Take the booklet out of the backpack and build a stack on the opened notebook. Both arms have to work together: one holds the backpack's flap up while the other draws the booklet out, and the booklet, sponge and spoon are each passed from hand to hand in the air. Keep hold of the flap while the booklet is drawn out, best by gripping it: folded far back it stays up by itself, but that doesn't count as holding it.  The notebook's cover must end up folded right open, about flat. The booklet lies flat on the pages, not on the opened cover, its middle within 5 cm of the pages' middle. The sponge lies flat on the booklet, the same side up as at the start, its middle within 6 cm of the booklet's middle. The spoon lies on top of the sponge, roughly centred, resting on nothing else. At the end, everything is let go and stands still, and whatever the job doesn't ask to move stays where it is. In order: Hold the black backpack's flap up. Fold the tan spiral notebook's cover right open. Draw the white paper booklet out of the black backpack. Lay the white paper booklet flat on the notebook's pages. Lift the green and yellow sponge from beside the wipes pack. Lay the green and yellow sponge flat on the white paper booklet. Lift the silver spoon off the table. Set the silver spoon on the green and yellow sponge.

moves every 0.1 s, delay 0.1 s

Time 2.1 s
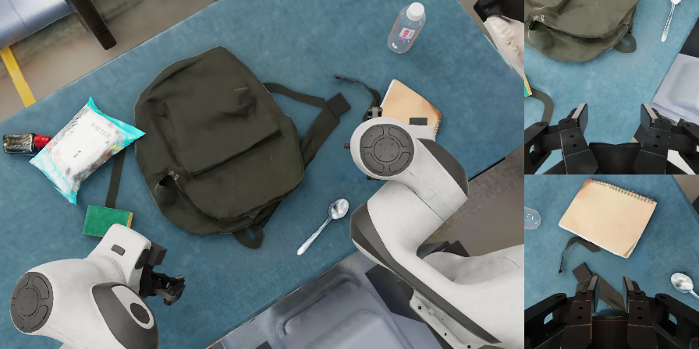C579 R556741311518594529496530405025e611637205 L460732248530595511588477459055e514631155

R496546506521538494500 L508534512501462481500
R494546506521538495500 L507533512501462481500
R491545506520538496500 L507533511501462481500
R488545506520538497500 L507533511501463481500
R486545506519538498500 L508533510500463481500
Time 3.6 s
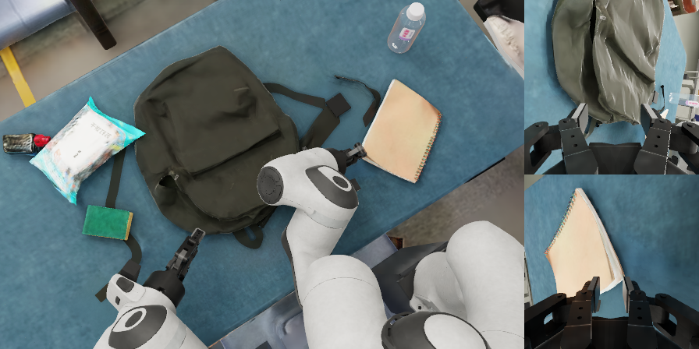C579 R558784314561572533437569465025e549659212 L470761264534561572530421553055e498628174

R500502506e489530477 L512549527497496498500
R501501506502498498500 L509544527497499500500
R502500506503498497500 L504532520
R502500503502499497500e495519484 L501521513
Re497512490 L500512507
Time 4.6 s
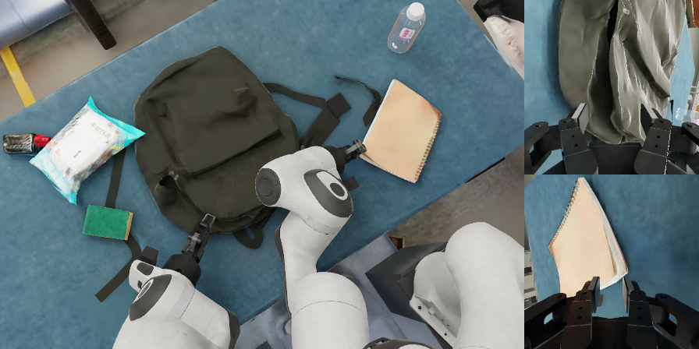C579 R558784317562570536440572466025e546669205 L474776272530562573524421557055e489631194

R500500498 L502502502
L501502501
hold
hold
hold
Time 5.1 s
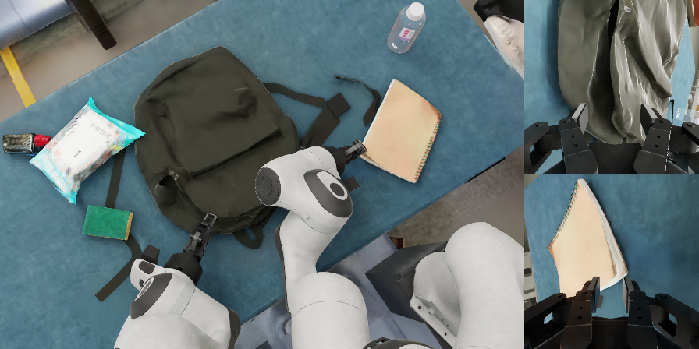C579 R558784316562570535439572466025e546669205 L474777273531562573524421557055e489632196

hold
hold
hold
hold
hold
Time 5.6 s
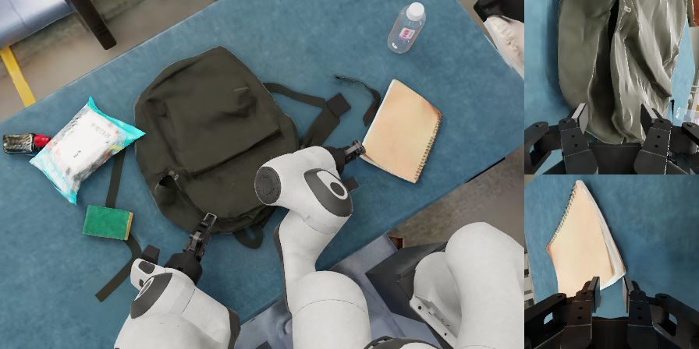C579 R557784316562571534438571465025e546668205 L474777273531562573524421557055e489632196

R502500501
R502500501
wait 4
R501502500 L502501504
R502504500 L504503508
R504508500e496515491 L507507516
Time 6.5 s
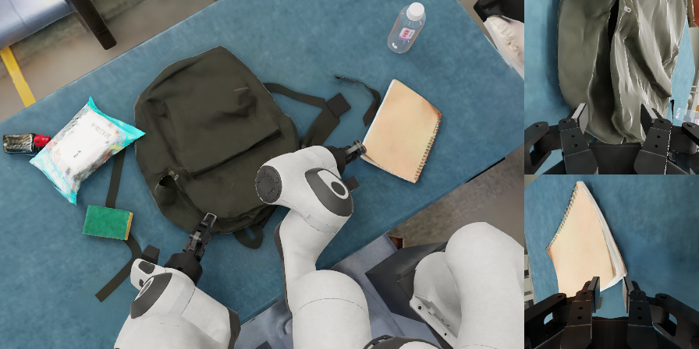C579 R558784316562571534438571465025e546668205 L474777273530562573524421557055e489632196

R506512500501498500500e494519490 L511511523
R506512501 L512512526499501499500
R507510504503498499500 L511512527499501499500
R508506506503498499500 L505506522502499495500
R509504508503498499500e495522486 L500500517505497491500
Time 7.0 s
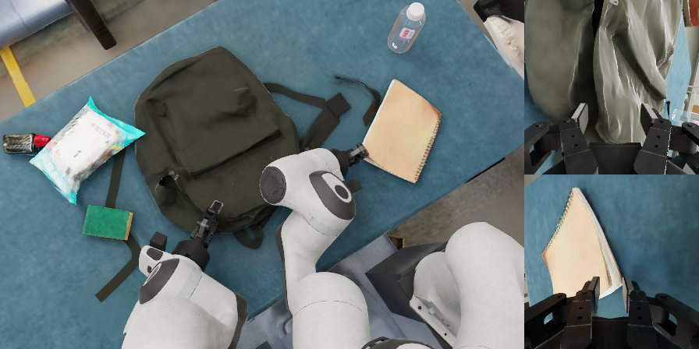C579 R560787314562572532438570464025e545669205 L478777281531560574523420555055e488633200

R510502509503498500500e496521486 L495493512509494486500
R511501509504498500500 L490488508511492482500
R511496509505497500500 L486487506506491480500
R511493508505497501500 L487488503501491479500
R511486507507497505500 L491490503493493478500
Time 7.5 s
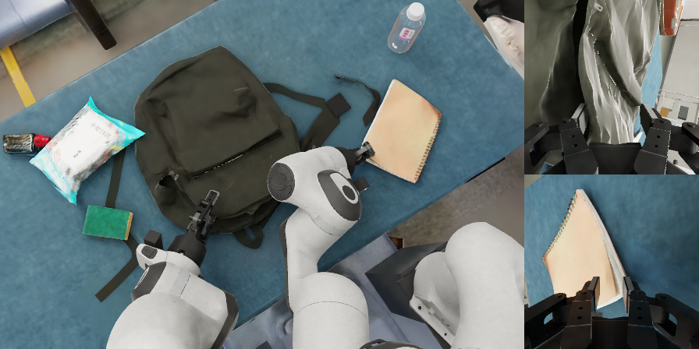C579 R563787315562572531437569464025e545671203 L476774286534546582506412546055e485635203

R511479506508498509500 L494490504489494477500
R515471504508500513500 L494489506486495477500
R517469501506502515500e529477483 L494490505486495479500
R515474498504503514500e527478487 L493491503487496483500
R513478496501505513500 L493493501488497486500
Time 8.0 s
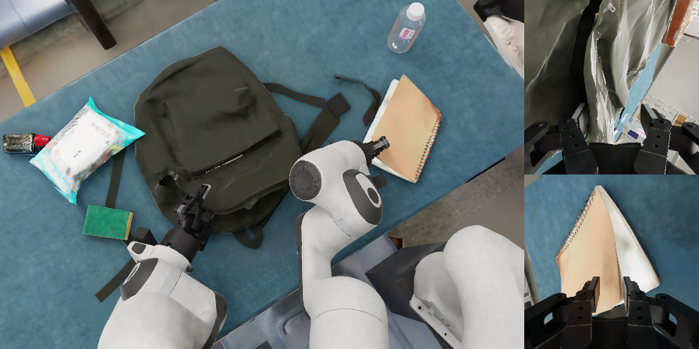C579 R569779318554576536430565470025e550668200 L475770289540544581480419555055e484635203

R509482496500506511500 L493494499488497488500
R507485496499506510500 L493495498489497490500
R505487495499505509500 L494495498490498492500
R504490494499505508500 L494495497491498494500
R502493494499504506500 L495496497493499495500
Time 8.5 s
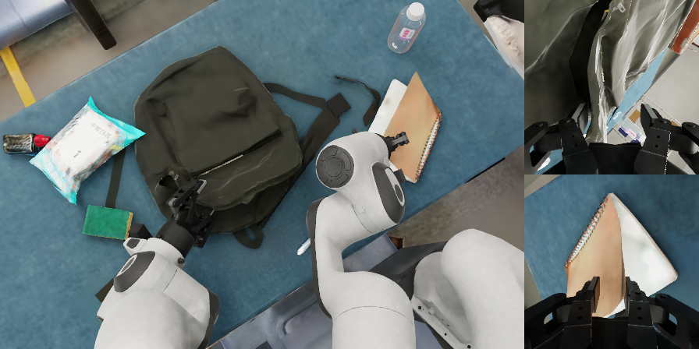C579 R573773318548582532421556475025e556661200 L474769290543546578467428561055e484635203

R501493493499504505500e509500490 L495496497493499495500
R501493494499504505500e508502489 L495496497493499495500
R501491494499504505500 L494496497493499495500
R501491496499503504500 L494496497493499496500
R501493497500502503500 L495497496494499497500
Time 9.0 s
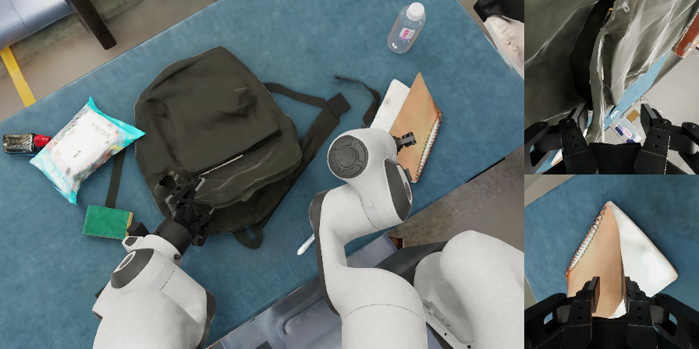C579 R575771317544586527416550479025e558659200 L474768291545546576462433563055e484635202

R500495497 L495497495495500499500
R499497497 L495498495496500500500
R498497497 L495498495496500500500
R498497497 L495498495496500500500
R498497498 L496497496
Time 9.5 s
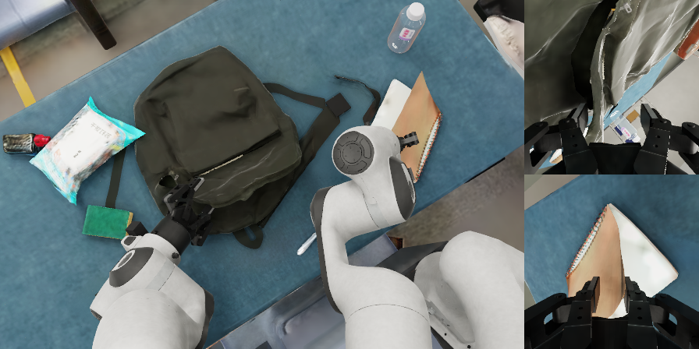C579 R575770316543587525415548479025e559658199 L473768291546547575460435565055e484635202

R500497500 L497497497
R501497501 L500499498
R502498502
R502498502 L503502499
R501499501 L503502499
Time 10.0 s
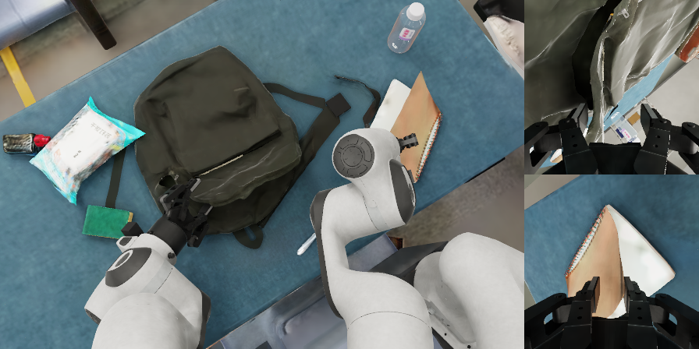C579 R575769316543587526415548480025e560659197 L472767290545549574460436566055e485634201

L503502499
L502502499
L501502499
hold
hold
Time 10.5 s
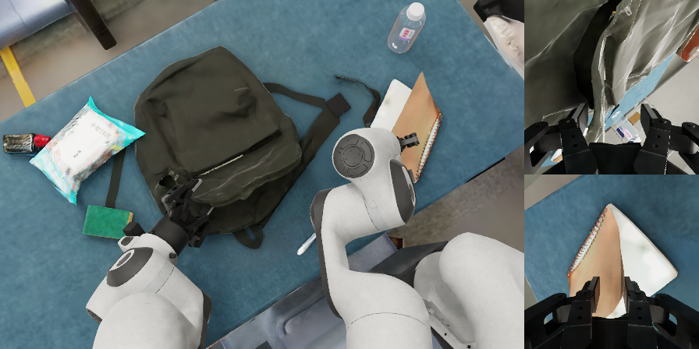C579 R575769316543586527415549480025e560659197 L473767290546549574460437566055e485634201

hold
hold
R505497500497503503500 L499500500501500500460
R510493500494507505500 L499500500501500500460
R522485500488514512500 L500500500501500500460
R531480500482519517500 L500500500501500500460
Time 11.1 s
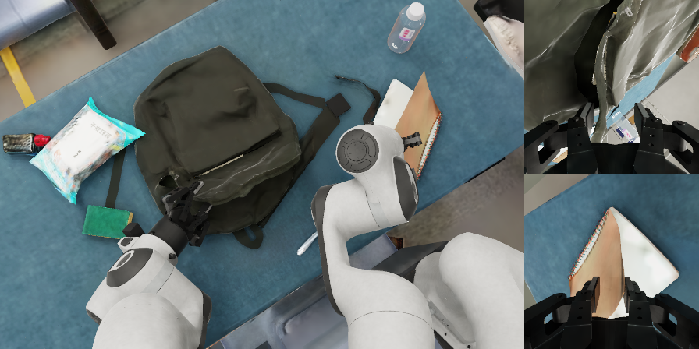C579 R577768316542588522413546482025e560658199 L472767290545549574460437566038e485634201

R542479500478522523500 L501500501501500500466
R549482500476523526500 L501500501501500500475
R557490497478519530500e513450579 L499496503499500498484
R563497493480516533500e525448586 L498491504497501496488
R567512486489510536500 L494479509491502491488
